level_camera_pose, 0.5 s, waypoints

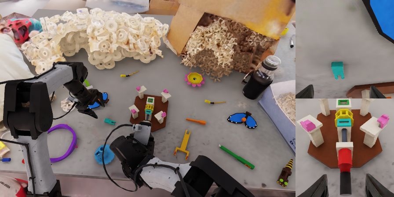R -16 678 335, 15 48 87, 99 0 -17, 43. L -223 699 462, 42 90 -14, 38 -4 92, 62. Camera 761, 0 80 61, 100 0 0
R496669334515548587599500483043 L444675366542590486538496592062

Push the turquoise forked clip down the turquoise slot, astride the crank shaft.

R496669334514548587599501483044 L445676363547587483533500594062
